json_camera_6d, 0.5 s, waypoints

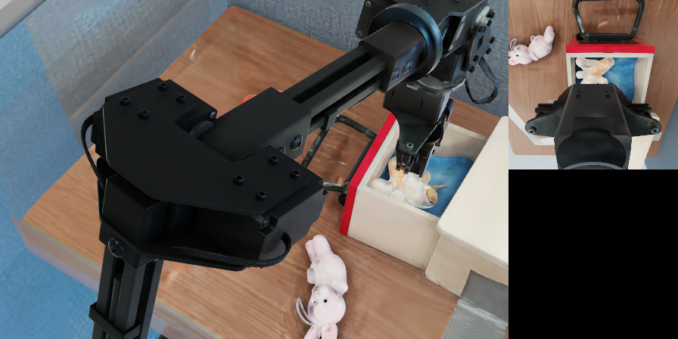R 145 -20 609, 2 58 81, 48 -72 50, 32. Camera 614, 0 -59 -81
{"arm": {"position": [0.145, -0.020, 0.609], "rotation": [-0.876, -0.382, 0.294, 0.482, -0.720, 0.500], "gripper": 0.032}}

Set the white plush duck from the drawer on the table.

{"arm": {"position": [0.148, 0.007, 0.643], "rotation": [-0.878, -0.380, 0.291, 0.478, -0.718, 0.506], "gripper": 0.031}}
